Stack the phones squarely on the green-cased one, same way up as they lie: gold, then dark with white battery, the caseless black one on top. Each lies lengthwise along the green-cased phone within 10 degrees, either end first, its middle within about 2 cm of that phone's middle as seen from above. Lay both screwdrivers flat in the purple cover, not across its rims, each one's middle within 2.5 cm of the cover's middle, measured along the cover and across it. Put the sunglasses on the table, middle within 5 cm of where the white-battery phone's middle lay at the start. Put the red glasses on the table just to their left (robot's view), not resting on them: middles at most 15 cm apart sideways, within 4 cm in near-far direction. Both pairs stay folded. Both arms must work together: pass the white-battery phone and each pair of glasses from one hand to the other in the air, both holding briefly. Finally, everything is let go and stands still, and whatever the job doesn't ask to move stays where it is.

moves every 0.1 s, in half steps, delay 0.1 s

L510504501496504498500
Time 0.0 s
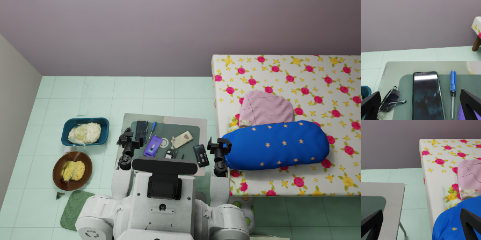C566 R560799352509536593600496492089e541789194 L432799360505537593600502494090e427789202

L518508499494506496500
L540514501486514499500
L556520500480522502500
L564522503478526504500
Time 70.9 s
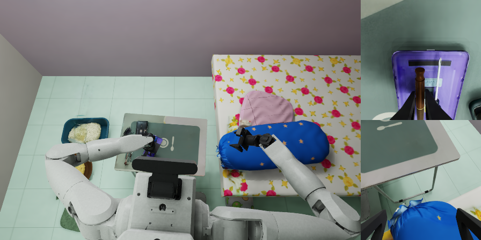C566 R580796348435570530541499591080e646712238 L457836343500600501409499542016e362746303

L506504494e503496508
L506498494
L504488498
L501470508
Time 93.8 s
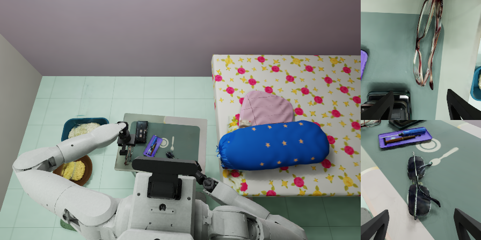C566 R509826316437547561569499572075e621760218 L421824345500599484400501503060e344728290

R508488495 L500504494
R503490492
R504496494
R504500496
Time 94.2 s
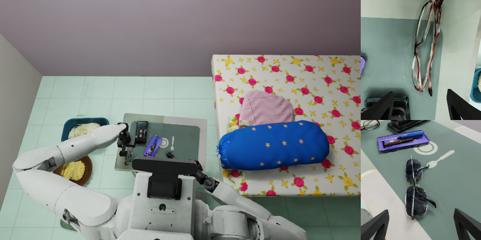C566 R510824316437547562570499571075e621759217 L421825344500599483400500503060e344728290

hold
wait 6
L498506500
L496510500
L498522498500498498500
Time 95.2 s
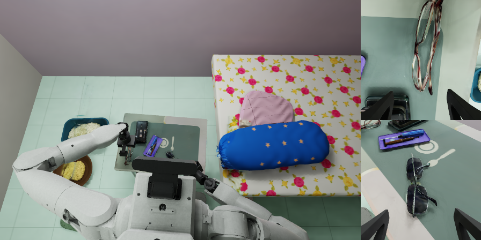C566 R510824315437548562570499572075e622758217 L421825344500599484400500503060e344728290

L496534498
L498542494
L501544492
L506540494
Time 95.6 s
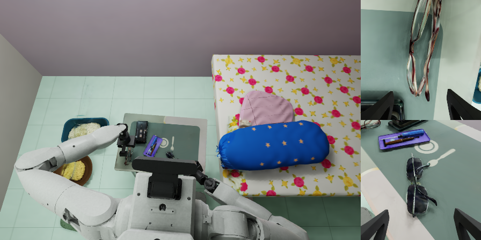C566 R510824315437548562570499572075e622758217 L419831345501599484400501502060e345730290

L506536496
L504530496
L504524496
L504516496
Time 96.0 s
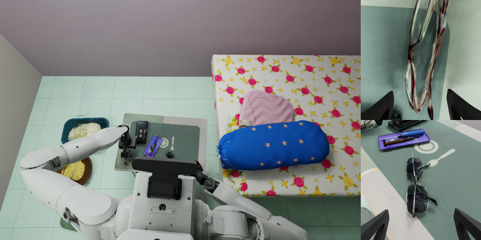C566 R510824315437548562570499572075e622758217 L420836345501599484400501502060e346732291

L504510498
L502506498500500500495
L502506496500500500495
L502504496498500500490
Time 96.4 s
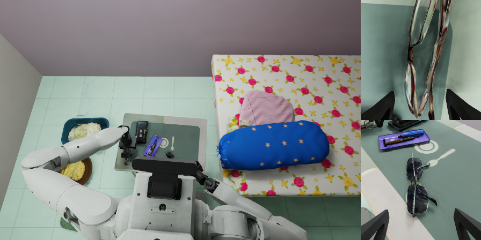C566 R510824315437548562570499572075e622758217 L420838345500599484400501502057e347733291

L502504496498500500490
L502504496500500500490
L502502496500500500490
L500502496498500500490
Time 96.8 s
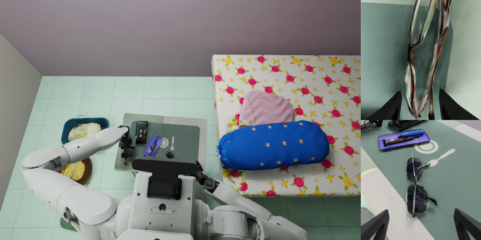C566 R510824315437548562570499572075e622758217 L420838345500599484400501502040e347733291

L500500498500500500490
L502500500500500500490
L500500500500500500490
L500500500500500500490
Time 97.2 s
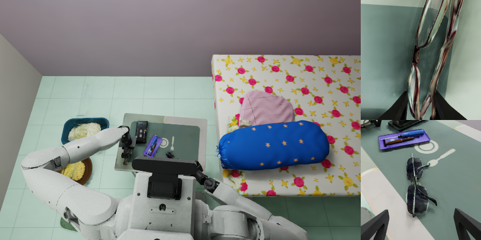C566 R510824315437548562570499572075e622758217 L420838345501599484400501502028e347733291

L500500500500500500495
L500500500500500500495
L500492500500500500495
L500484500500500500505
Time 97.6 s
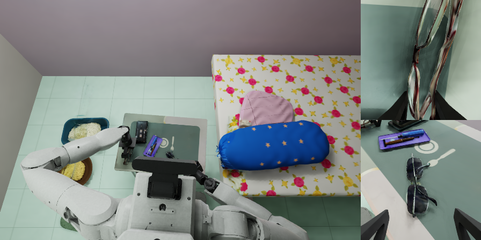C566 R510824315437548562570499572075e622758217 L420838345500599484400501502028e347733291

L498466502
L498454502
L493456509
L493466511
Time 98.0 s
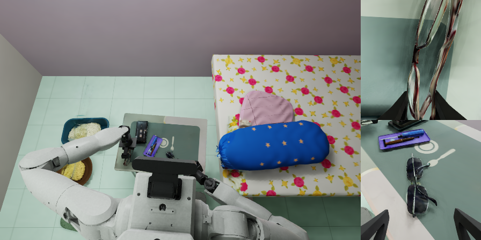C566 R510824315437548562570499572075e622758217 L421833343501599483400501502028e346732291

L494482504
L496492502
L496496502
L496496502
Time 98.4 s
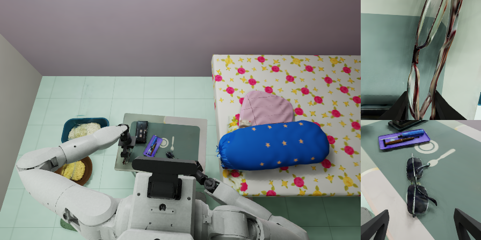C566 R510824315437548562570499572075e622758217 L421830344501599484400501502028e345730291

L494496502
L494496502
L496498502
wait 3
R498498502 L508496501500496500500
R496496502 L516494503498490500500
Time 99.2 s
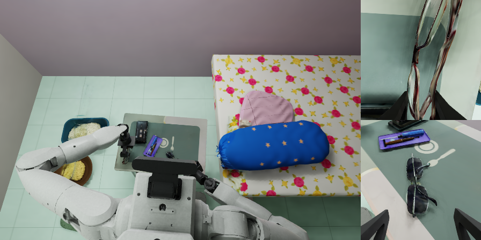C566 R510824315437548562570499572075e622758217 L420830344500599484400501502028e345730290

R492488507498498498500 L535492505498478498500
R491484511496496496500 L551488510498470498500
R485472519496496494500 L565488509496466498500
R482468523496494494500 L567488509496464498500
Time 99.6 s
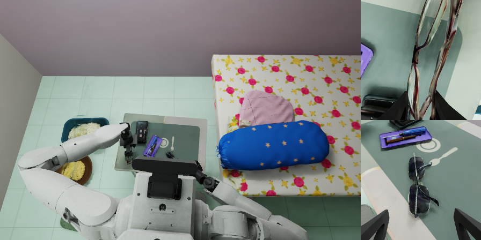C566 R509823316438552559569500573075e622759218 L426828344503598481401500484028e347731292

R476460526496492494495 L567488509496464496500
R476456528495492492495 L563488509496464496500
R474454532495494492492 L561488507496462498500
R472454532495494492495 L561490507496462498500
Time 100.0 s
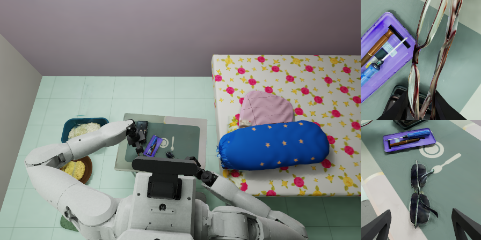C566 R506817319439559553565500576069e621761223 L438824347511598481410501457028e351734297

R472460532496494494495 L564492503496464496500
R470464532496494496500 L564490501496464494500
R470476530498496496500 L564490503496464494500
R468480530500496498500 L564490503496464494500e524534504
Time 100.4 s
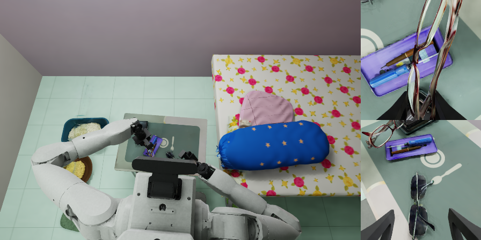C566 R501811325440564548562500578062e618766230 L450822349518597482425501434028e355738300

R472486526 L564490503496466496500e526536502
R475494520 L558496496496470496500
R483498515 L544500493496478496500
R489502511 L534498495498482496500
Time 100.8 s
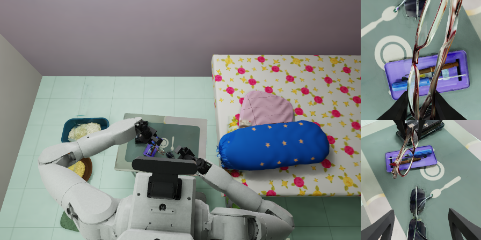C566 R496807329439564547561500579062e614770235 L460819350524596484443501418028e359743301

R491500509 L530496504500484496500
R492500507e502500520 L528496502500486496500
R494500504e504498522 L526500498500488498500
R497498510 L522500496500490498500
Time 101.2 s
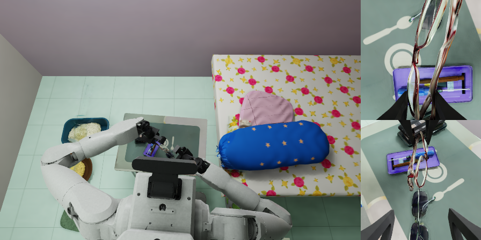C566 R493808329438564546560501580062e612771236 L465818351527595487452501412028e360745301

R503500512 L518500497500494498500
R501500510 L516498501500494498500
R499500508 L518498503500490498500
R496500506 L520498500500490498500
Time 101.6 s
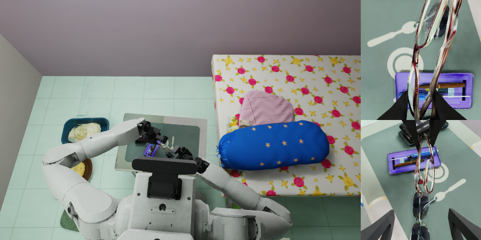C566 R493808329439564546560500580062e613771238 L467818351529595488457502410028e361746301

R496500506e503496516 L514500497
R498498506e505496516 L508502495
R501496508 L506502498
R504500504 L504502500
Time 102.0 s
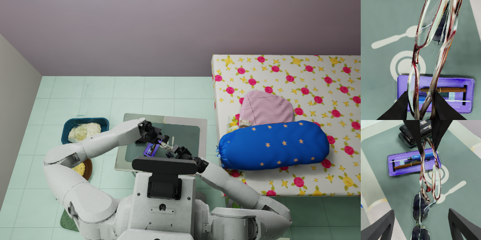C566 R492808330439564546560500580062e613771240 L469818351530595489460502408028e362747301

L504500500
hold
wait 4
R496502506
R495506510500498498500
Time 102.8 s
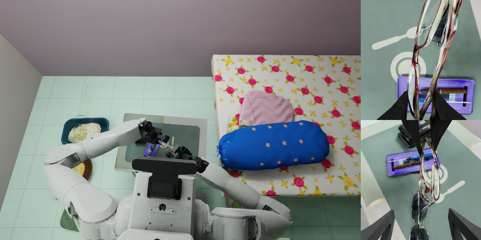C566 R493808330439564546560500580062e613771240 L469818351530595489460502408028e362748301

R490514521
R482514529500496502500
R483510519
R485508515
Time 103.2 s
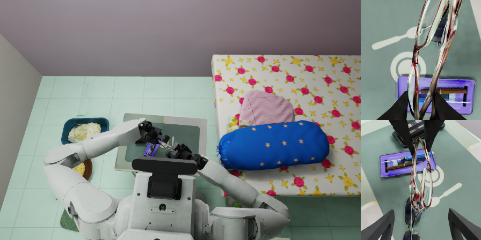C566 R492811335439565546560500580062e611772243 L469818351530595489460502408028e362748301

R487508515e496502524
R485508513502498502500e496500526
R489504515
R491504513
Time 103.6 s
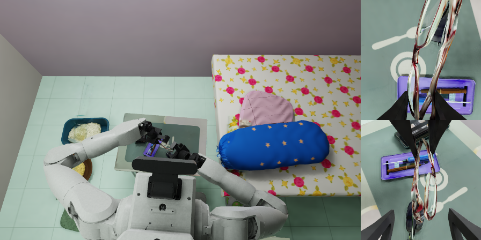C566 R489813336437564545558500581062e610772247 L469818351530595489460502408028e362748301

R487504509
R487502509
R488502507
R490502505
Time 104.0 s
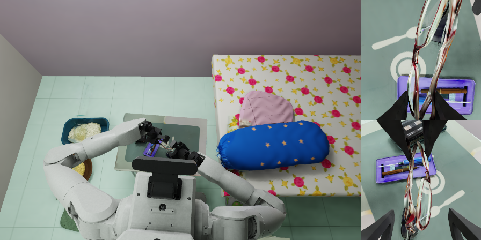C566 R489814339438564546559500581062e609774248 L469818351530595489460502408028e362748301

R492500503500498500495e499498514
R494498500500498500495e501496512
R498496502500500500490
R500500500500500500490
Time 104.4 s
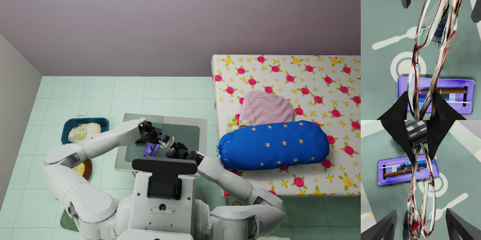C566 R487814339437564545558500582055e608774250 L469818351530595489460502408028e362748301

R500500498500500500490
R500500500500500500490
R498500500500500500490
R498500498500500500490
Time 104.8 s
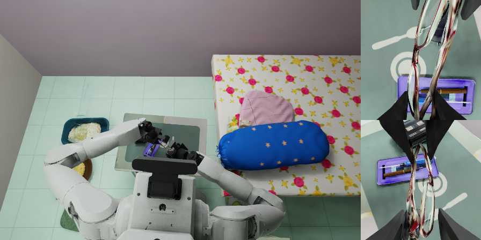C566 R487814339437564545558500582037e608774250 L469818351530595489460502408028e362748301

R498500500500500500490
R500500500500500500490
R500500500500500500490
R500500500500500500495
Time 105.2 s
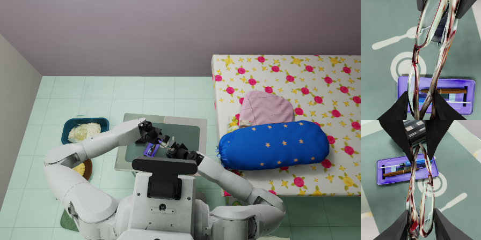C566 R487814339437564545558500581030e608774250 L469818351530595489460502408028e362748301

R498500500500500500495
R500500500500500500495
R500500500500500500505
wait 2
L500502500500500500530
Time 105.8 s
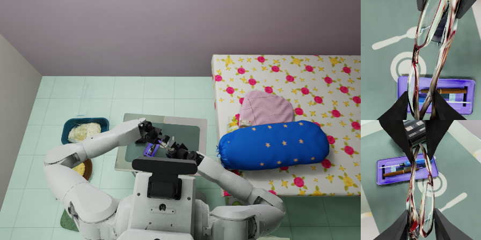C566 R487814339437564545558500581030e608774250 L469818351530595489460502408028e362748301

L500502498500500500530
L500500498500500500519
hold
R506498496 L490502507
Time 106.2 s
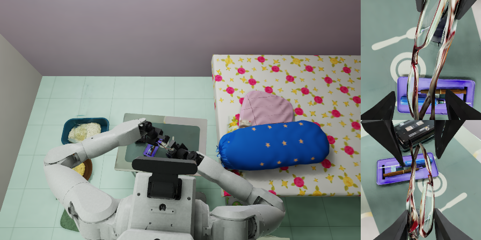C566 R487814339437564545558500581030e608773249 L470818350530595489460502408056e362748301

R511498491 L483504513
R520502478 L462504525500502502500
R527504466500502502500e532474475 L445502536
R514518453502508506500 L431488543503506510500
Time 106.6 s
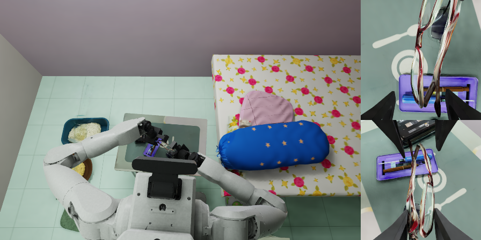C566 R490815337438564545558500581030e610772247 L467818352530595488459502409056e362747301

R502532448506514506500 L432472549507510514500
R488536445502510506500 L451470544507508512500
R475540440501508508500 L459466537507510512500
R474540450505512508500 L456464531507514514500
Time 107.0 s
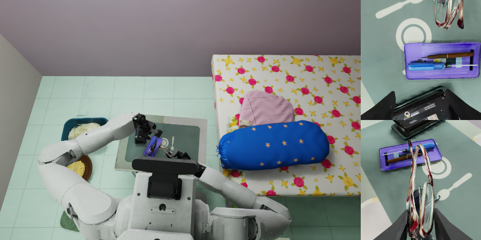C566 R490820327439560552565499576030e612771238 L457814361523597490453502412056e359741302

R474540452507516508500 L454464532507514514500
R476548450505514508500 L462466531509510511500
R474556446503510508500 L470472524507508510500
R483546467500506506500 L481486509502504504500
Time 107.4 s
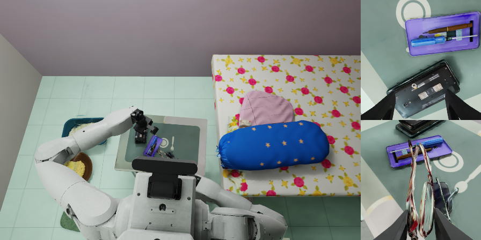C566 R486827319442553561572499570030e608775230 L450808366514599493446502416056e357737304

R493534486e480512477 L490496501
R498522498e485510487 L492500499
R498514504 L494500498
R496510498 L496500498
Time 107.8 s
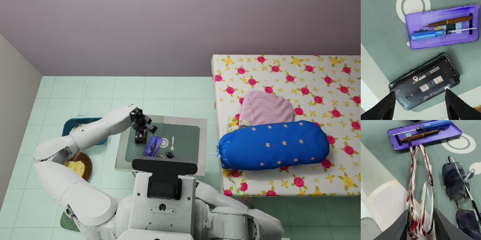C566 R485836316443553562573500568030e604777225 L448806367513599494445502417056e357736305

R496508500 L496502500
R496506500
R498504500
R496500500502500500522
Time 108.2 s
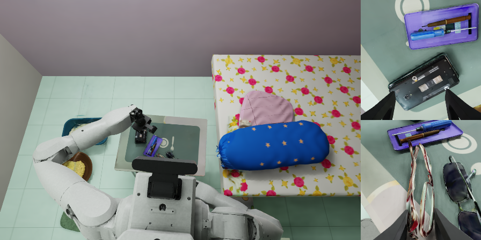C566 R485836316442553563574500568030e604777225 L448806367513599494445502417056e357735305

R496498500502500500522
R498498500500500500514
hold
R502498498
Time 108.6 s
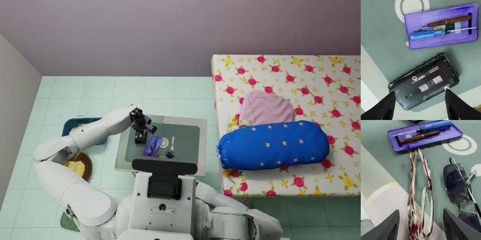C566 R485836316442552563573499568050e604777225 L448806367513599494445502417056e357735305

R504496496
R509490491
R515486485
R518474479
R520470478
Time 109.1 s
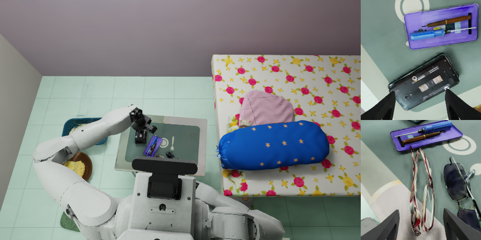C566 R486834314442552563573500568051e605776224 L448806367513599494445502417056e357735305

R515476483
R515480489
R511480491
R511482491
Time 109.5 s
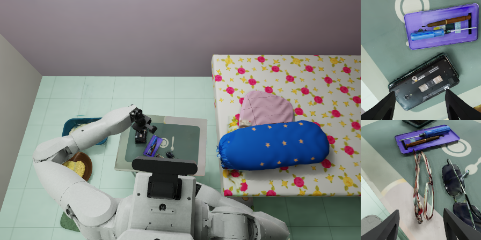C566 R488829311442552562573500568051e609773223 L448806367513599494445502417056e357735305

R510486493
R510488495
R508490495
R508490495
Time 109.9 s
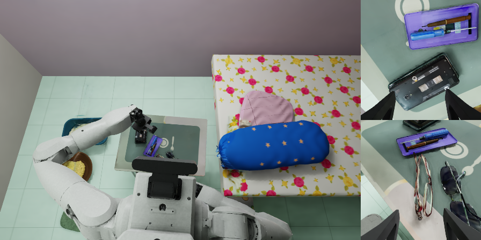C566 R489826310442552562573500568051e611771222 L448806367513599494445502417056e357735305

R508490493
R508490495
R506496498
R506500500
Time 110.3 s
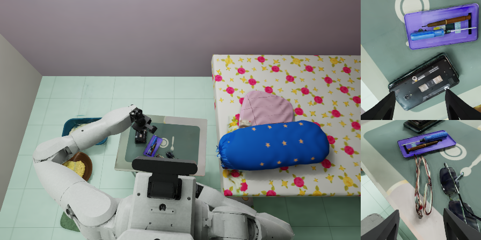C566 R490824309442552562573500568051e612770221 L448806367513599494445502417056e357735305

R504500500
R504500500
hold
hold
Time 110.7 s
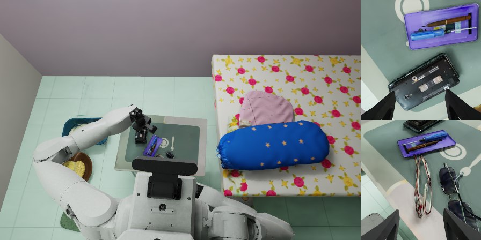C566 R490824309442552562573500568051e612770221 L448806367513599494445502417056e357735305

hold
hold
hold
hold
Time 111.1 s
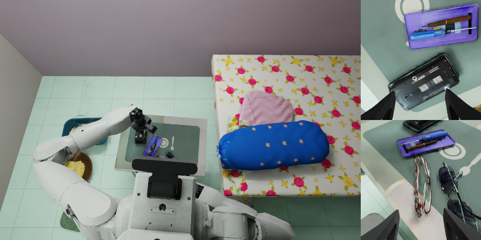C566 R490824309442552562573500568051e612769221 L448806367513599494445502417056e357735305

hold
hold
hold
hold
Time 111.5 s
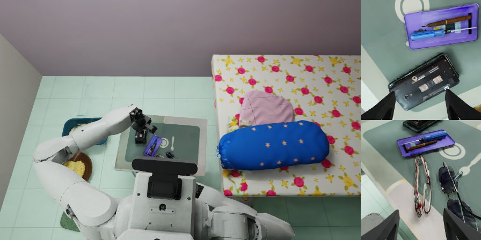C566 R490824309442553562573500568051e612769221 L448806367513599494445502417056e357735305

done
